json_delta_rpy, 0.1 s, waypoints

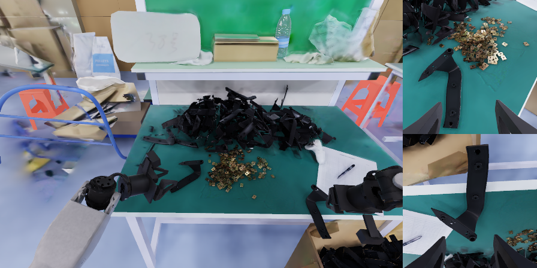R 493 -344 109, 39 0 -92, 6 100 2, 49. L 583 163 125, 56 -71 -41, -80 -60 -6, 54. Base. Camera 155 61 634, 79 0 -61, 0 -100 0

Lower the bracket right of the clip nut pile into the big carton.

{"right": {"position": {"x": 0.0, "y": -0.2, "z": 0.0}, "rotation": {"roll": -0.1, "pitch": 0.2, "yaw": -0.3}, "grip": 0.56}, "left": {"position": {"x": 0.2, "y": 0.4, "z": -0.2}, "rotation": {"roll": 0.0, "pitch": -0.1, "yaw": 0.2}, "grip": 0.61}, "base": {"forward": 15.2, "left": 1.7, "turn_left": 0.2}}
